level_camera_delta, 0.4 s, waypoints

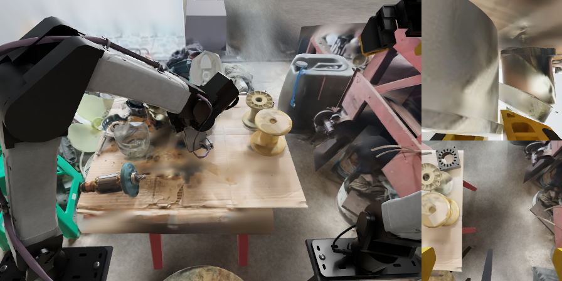R 347 230 438, -3 88 48, 100 1 4, 94. L -76 467 520, -33 59 74, -89 6 -45, 7. Camera 551, 1 75 67, 100 -1 0

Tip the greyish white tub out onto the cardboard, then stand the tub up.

R500500500 L502495502502499498493
